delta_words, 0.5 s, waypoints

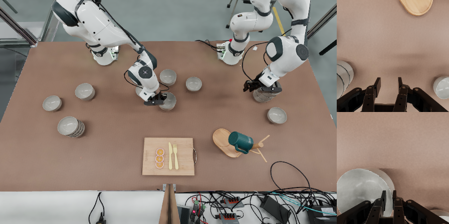R -69 980 452, 14 99 1, -99 14 -2, 17. L 502 855 475, -18 98 3, -98 -18 -3, 41. Camera 1047, 0 94 35, 100 0 0

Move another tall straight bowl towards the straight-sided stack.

R left 3 down 24 near 2 tipaway 1 tipright 2 open 24 L right 0 tipaway 0 open 1
